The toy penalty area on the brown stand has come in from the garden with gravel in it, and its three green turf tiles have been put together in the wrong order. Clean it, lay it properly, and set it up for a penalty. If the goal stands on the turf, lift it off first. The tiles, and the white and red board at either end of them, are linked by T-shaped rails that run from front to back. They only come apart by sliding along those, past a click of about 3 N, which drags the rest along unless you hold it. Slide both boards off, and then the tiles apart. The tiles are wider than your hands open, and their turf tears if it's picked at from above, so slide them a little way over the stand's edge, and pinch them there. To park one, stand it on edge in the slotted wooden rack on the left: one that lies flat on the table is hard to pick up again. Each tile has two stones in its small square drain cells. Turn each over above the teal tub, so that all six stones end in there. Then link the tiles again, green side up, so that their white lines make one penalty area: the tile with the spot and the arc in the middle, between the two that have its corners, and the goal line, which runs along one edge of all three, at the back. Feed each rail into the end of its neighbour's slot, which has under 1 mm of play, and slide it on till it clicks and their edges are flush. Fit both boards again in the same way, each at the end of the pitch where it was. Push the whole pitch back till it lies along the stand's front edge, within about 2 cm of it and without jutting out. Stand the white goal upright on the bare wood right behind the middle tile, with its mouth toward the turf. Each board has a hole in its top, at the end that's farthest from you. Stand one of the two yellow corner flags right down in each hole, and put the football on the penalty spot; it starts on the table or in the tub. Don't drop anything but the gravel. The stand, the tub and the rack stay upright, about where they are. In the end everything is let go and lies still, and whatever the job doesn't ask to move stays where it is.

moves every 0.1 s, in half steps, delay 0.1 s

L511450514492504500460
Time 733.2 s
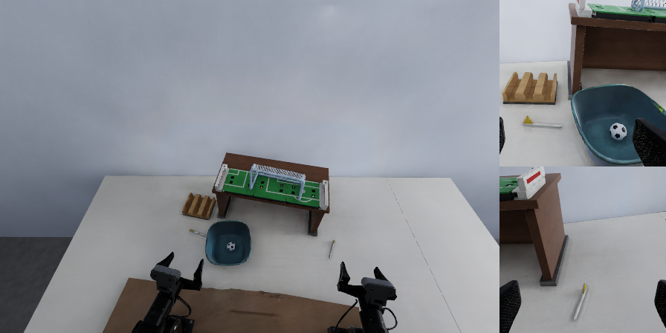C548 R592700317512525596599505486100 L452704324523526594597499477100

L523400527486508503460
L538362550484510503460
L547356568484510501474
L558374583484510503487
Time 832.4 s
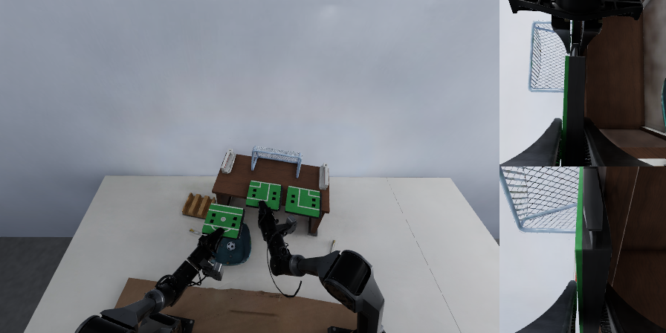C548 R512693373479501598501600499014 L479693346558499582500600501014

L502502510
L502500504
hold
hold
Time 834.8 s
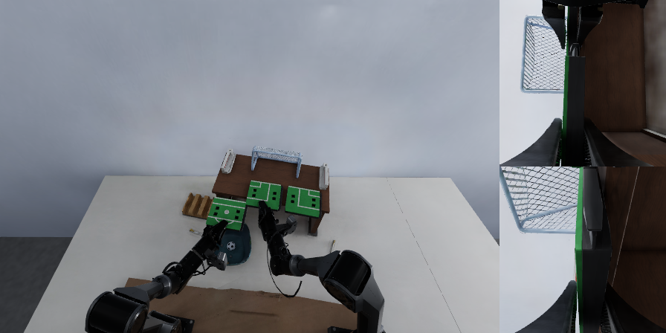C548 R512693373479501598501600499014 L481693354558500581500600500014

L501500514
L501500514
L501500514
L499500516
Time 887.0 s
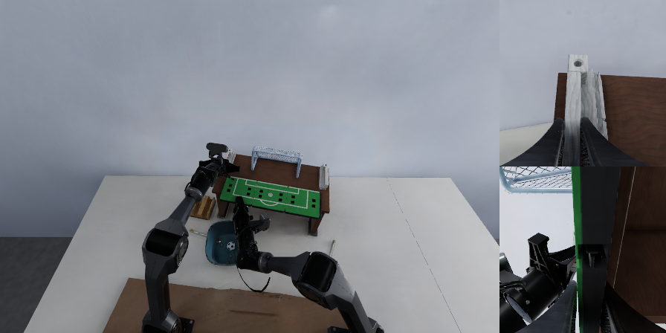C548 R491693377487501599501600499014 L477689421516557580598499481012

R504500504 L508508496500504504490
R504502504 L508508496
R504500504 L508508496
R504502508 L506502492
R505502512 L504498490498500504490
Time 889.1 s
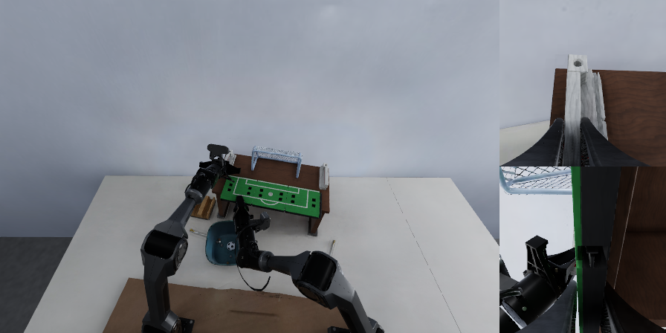C548 R491693378487501599501600499014 L477689419516557580598501480012

R502500504
R502500504
R502500504
R502500504
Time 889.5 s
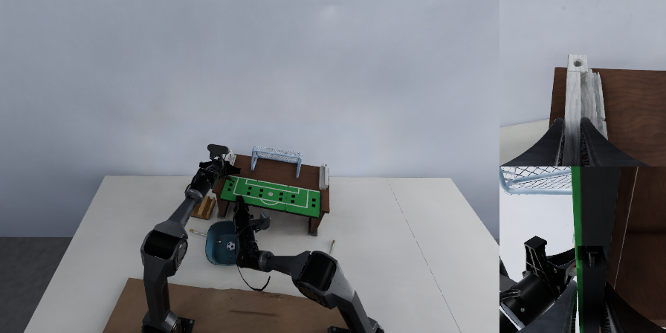C548 R491693379487501599501600499014 L478689419515558580598501480012

R502500504
hold
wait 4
L500500496500500500507
L502500492
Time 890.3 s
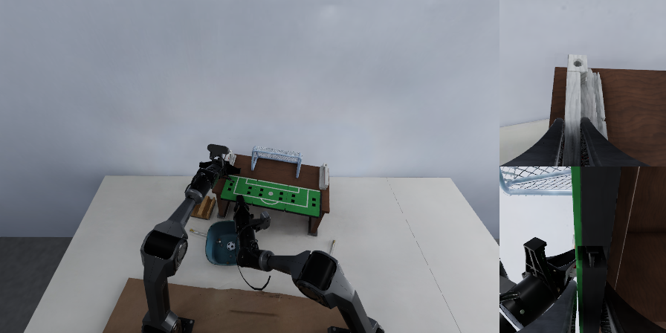C548 R491693379487501599501600499014 L477689419515558580598501480012

L503500488
L505500488
L505500488
L507500488
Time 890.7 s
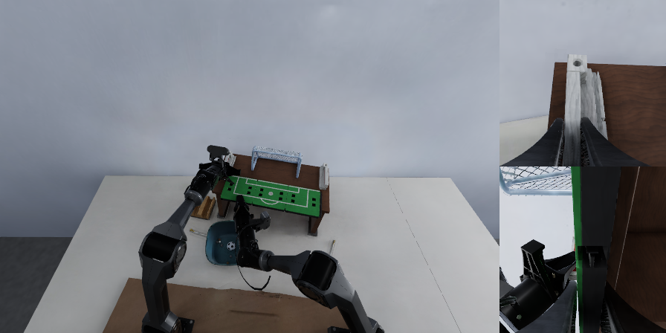C548 R491693379487501599501600499014 L477689416515558580598501481012

L505500488
L503500486
L502500490
L500500490
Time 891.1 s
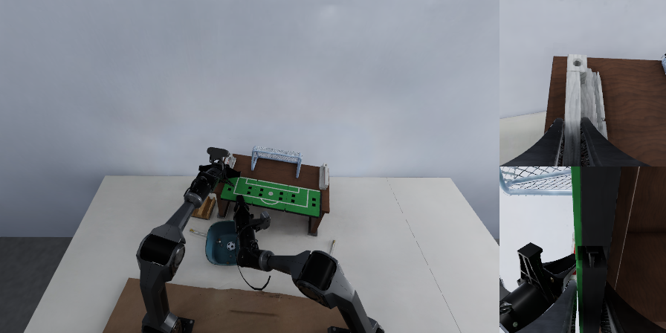C548 R491693379487501599501600499014 L478689414515559580598501481012

L498500490
L498500490
L496500490
L494500490
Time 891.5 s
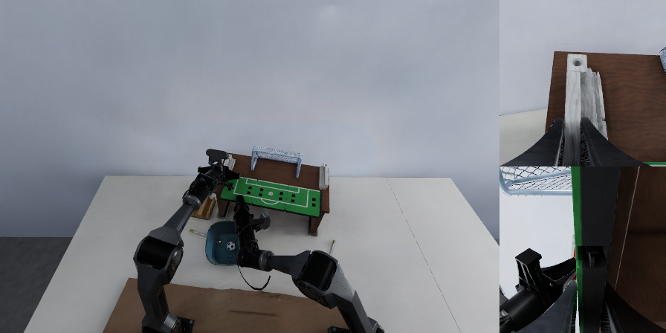C548 R491693379487501599501600499014 L477689412515558580598502480012

L494500490
L494500490
L493500488
L496498490
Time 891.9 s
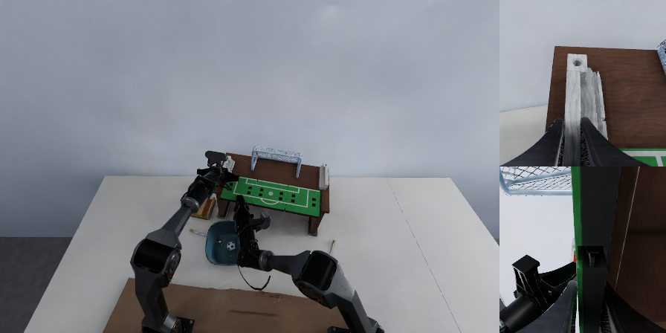C548 R491693379487501599501600499014 L476689409515558580598502480012

L496498490
L495498488
L493498488
L493498488
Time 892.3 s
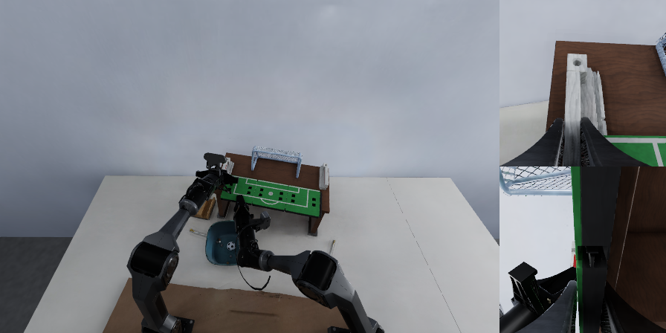C548 R491693379487501599501600499014 L476689406515559580598501480012

L493498488
L496498490
L494498490
L493498488
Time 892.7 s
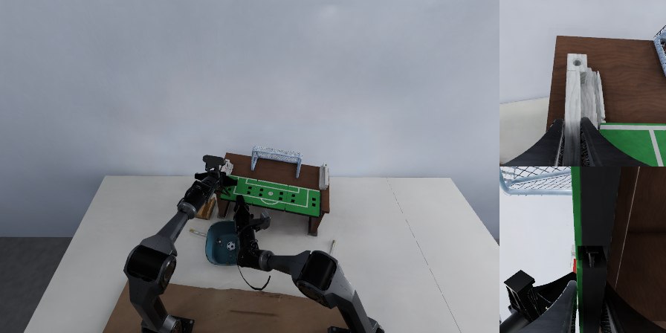C548 R491693379487501599501600499014 L475689404515558580598501480012

L493498488
L495498488
L493498488
L495498488
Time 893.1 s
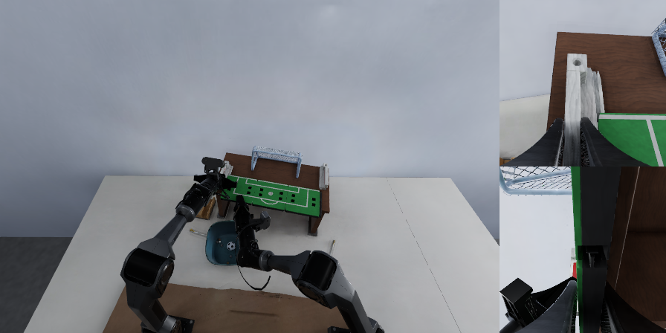C548 R491693379487501599501600499014 L475689401515558580598501480012

L493498486
L493498486
L493498488
L495498488
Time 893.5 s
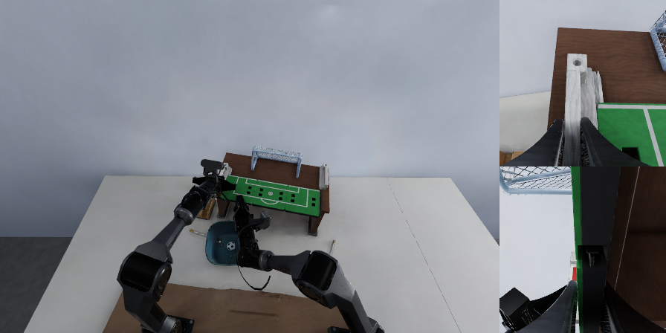C548 R491693379487501599501600499014 L474689399515558580598501480012

L495498486
L495498486
L495498486
L495498486
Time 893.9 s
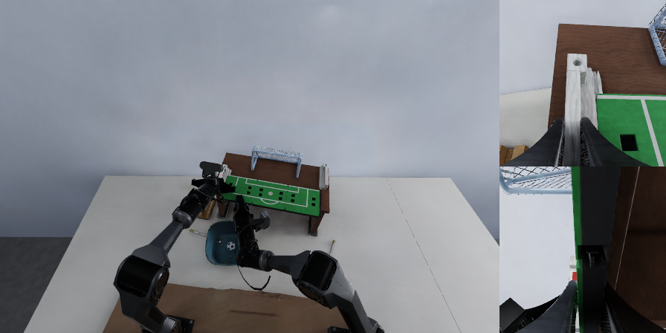C548 R491693379487501599501600499014 L473689396515558580598501480012

L495498488
L495498488
L495500486
L495498486
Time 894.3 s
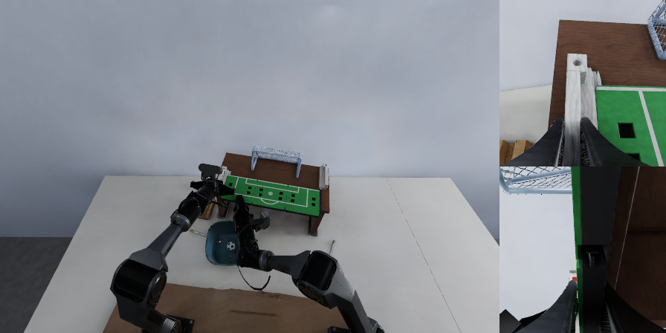C548 R491693379487501599501600499014 L473689394515558580598501480012

L495498486
L495498486
L495498488
L495500488
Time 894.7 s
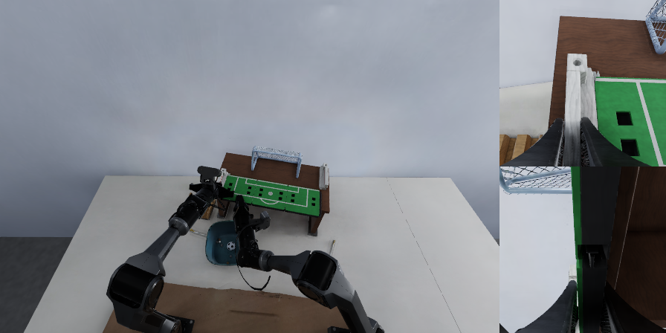C548 R491693379487501599501600499014 L472689391515558580598501480012

L495500486
L495500486
L496498492
hold
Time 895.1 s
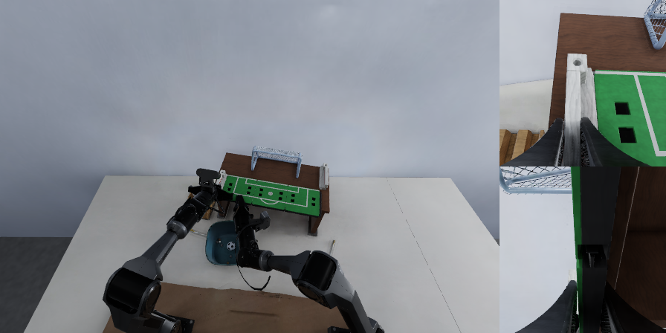C548 R491693379487501599501600499014 L472689389515558580598501480012

hold
hold
hold
R502500500500498500540 L498498502500502500523
R502500500500498500540 L500498502500502500523
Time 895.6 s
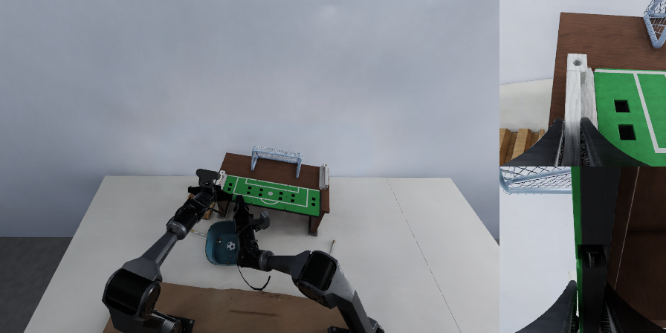C548 R491693379487501599500600499022 L472689389515558580598502480021

R500500498500498498532 L502500502500502500513
R490498492500496498512
R486496491
R486496491
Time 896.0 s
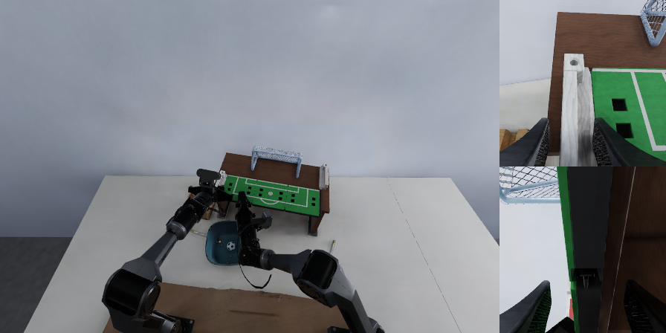C548 R493694380489501599499600499053 L472689388516558580598502479034

R486496491502494496500
R492496450500492496500
R498496412498488496500
R517464399498472490500 L495476482
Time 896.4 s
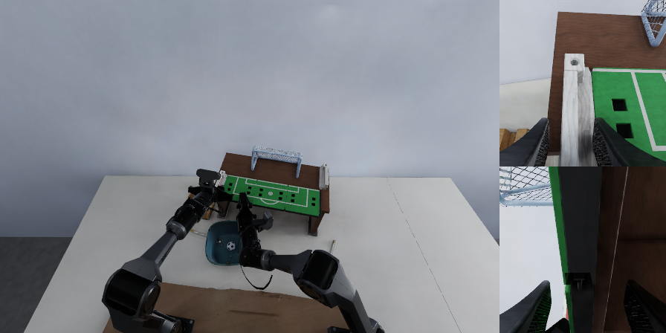C548 R495695376488503599501600497053 L472689388516558580598501479034

R529430402497456486500 L490454462
R535412428499438474500 L504444448502506502500
R529412447502426464500 L521450445502514504500
R541438486503432440481 L572476451513538513520
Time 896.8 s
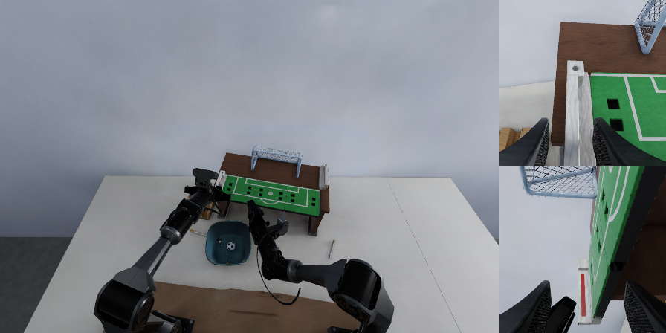C548 R504683364464508593511599496053 L471681383518556581597502478034

R555464515504442420481 L618498454521558521520
R590490540504464408489 L644510449533570528510
R617502550504482408500 L650510445541572530500
R639504555502498408500 L647504437551568530500
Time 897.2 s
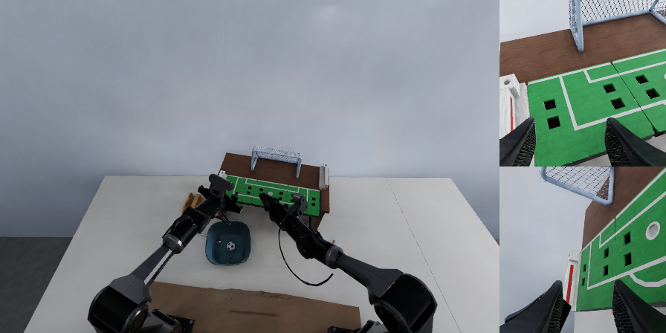C548 R520680371452527583551586501035 L491681375539548579583519447053

R649504559502508410500 L645502431557566529500
R647508551496508410500 L641504431566560533500
R638510545492504410500 L637510435574556537500
R638512541484506411500 L624518448580542542500
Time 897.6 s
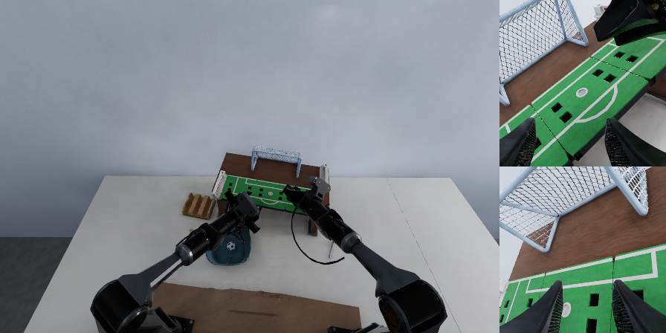C548 R546682381475546585584554496035 L513681365561530574554553434053

R642512541480510411500 L610522459582532542500
R644502541482518419500 L589530468584516548500
R646488541488522424500 L575534472584506550500
R608488545498520448500 L559538475581498552500
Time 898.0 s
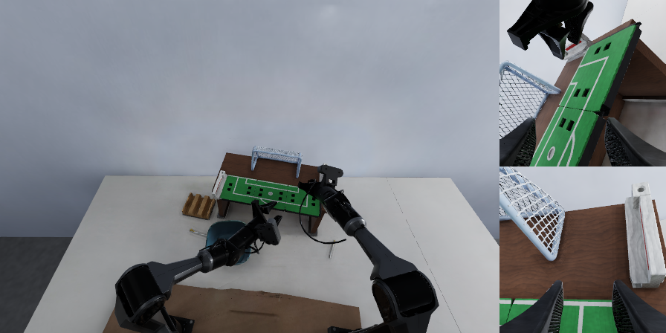C548 R570683389505559581598513484035 L529685360567511573526589463053

R572494549502514466500 L547538478574494551500
R534496534503506482500 L540534492556492539500
R513496517501500488500 L536532506539492530500
R502492504502498492500 L539526524521496515500
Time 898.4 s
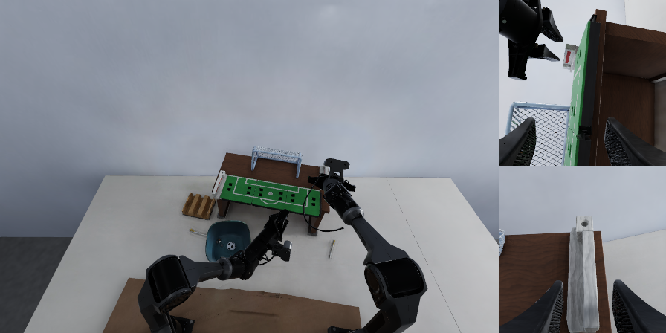C548 R579684395517557580597502478035 L536691359564501577502600496053

R498490502502498492500 L544518536510500506500
R496490502502498492500 L533510526
R496490500502498492500 L519506513
R496490500502498494500 L508504502
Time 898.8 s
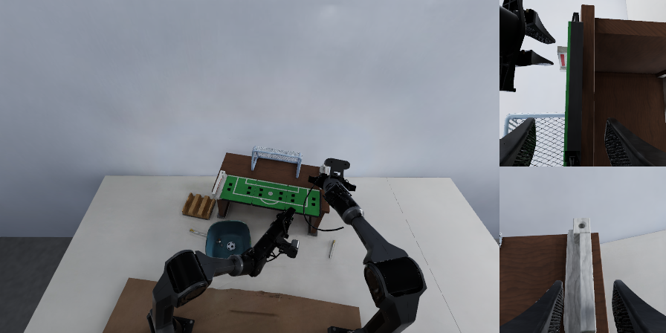C548 R580684395518557580597502477035 L541693364563499578500600501053

R494492500500496494500 L508504498
R494492500500496494500 L508504498
R494492500500496492500 L508504498
R494490500502496494500 L506504496
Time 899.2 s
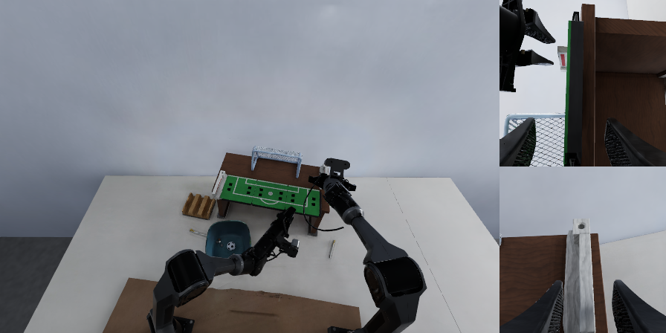C548 R580684395518557580597502478035 L541693364563499578500600501053

R494490500502498494500 L506504496
R494492500500498494500 L506504498
R494492500500496494500 L504504498
R494492500500496492500 L504504498
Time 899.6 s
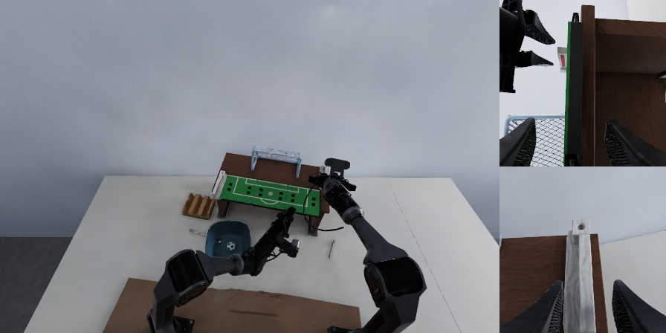C548 R580684395518557580597502477035 L541693364563499578500600501053

R494492498500496492500 L504504498
R494492498500498494500 L504504498
R494492498500498494500 L504504498
R494492498500498494500 L504504498
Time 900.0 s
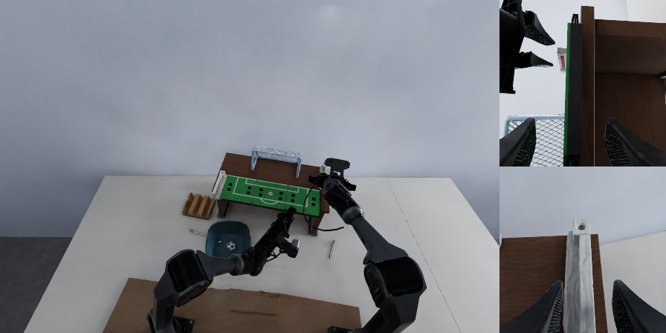C548 R580684395518557580597502478035 L541693364563499577500600501053

R494492498500498494500 L502502498
R494492498500498494500
R494492500500496494500
R496494500
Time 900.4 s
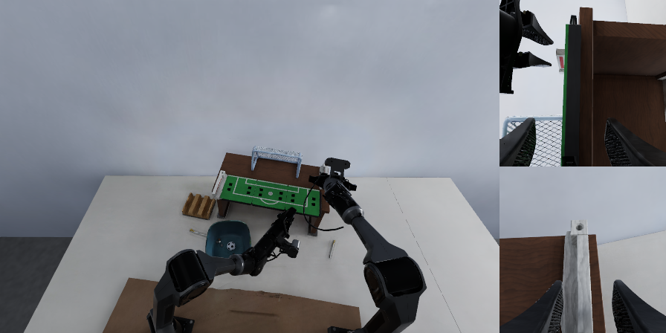C548 R580683395519557580597500477035 L541693364564499577500600501053

R496496500
R496498500
R496498500
hold
R498496500
R498496500
R498508508 L511500512
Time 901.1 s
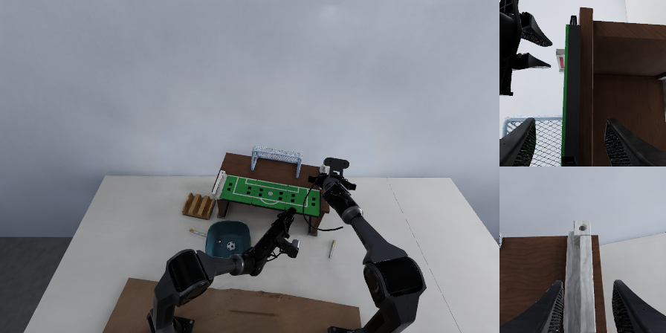C548 R580683395518557580598499478035 L542693364564499577500600501053

R501520514 L519500523
R501528520 L526500533
R501530524 L524502535
R503522518 L517502527
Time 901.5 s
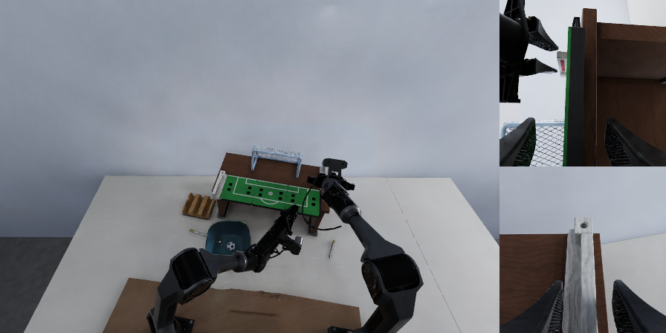C548 R580687397518557580598498479035 L545693368564499577501600501053

R505520516 L509502516
R507516516504498502500 L502502506
R507516516 L500504504
R505516512 L498504504
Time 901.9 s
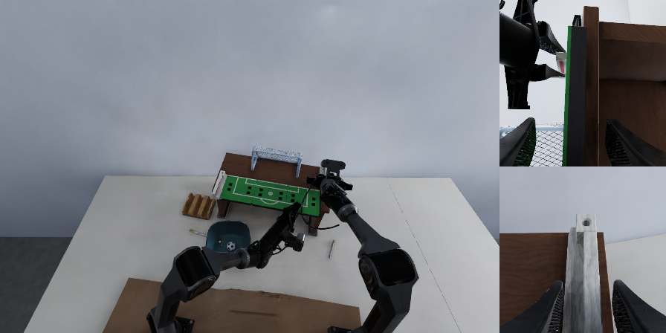C548 R580689400518556581598499479035 L546693369564499577501600500053

R504514506 L498502504
R504510502 L498502504
R504508500 L498502504500498502460
R504508500 L498502504500498502460
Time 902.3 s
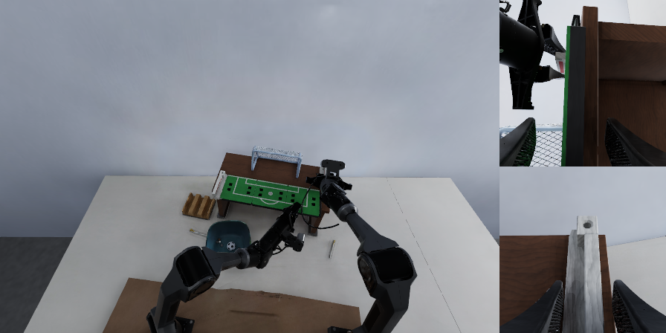C548 R580690401517556581598499480035 L547693369564500577500600500039

R504506500 L498502504500498502461
R504506500 L500502502502498502481
R504508500 L500500502502498502488
R504506500 L498500504502498502488
